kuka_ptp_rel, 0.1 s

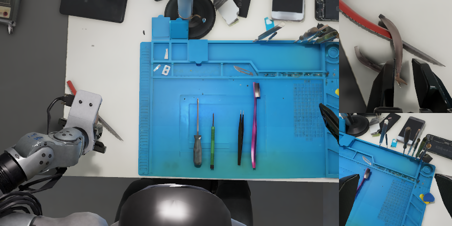R joints -9 -47 -48 -39 9 81 76, 240 -272 201, 73 34 -60, 40 -92 -4, 82. L joints -43 94 -62 -34 -112 32 35, 184 193 36, 27 -10 -96, -25 -97 3, 20. Camera 154 10 865, 8 3 -100, 4 -100 -3

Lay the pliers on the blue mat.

R: GRIP(81.8)
L: PTP_REL {A1 0.30, A2 -1.63, A3 -0.30, A4 1.22, A5 0.78, A6 -0.43, A7 0.13}
L: GRIP(20.7)
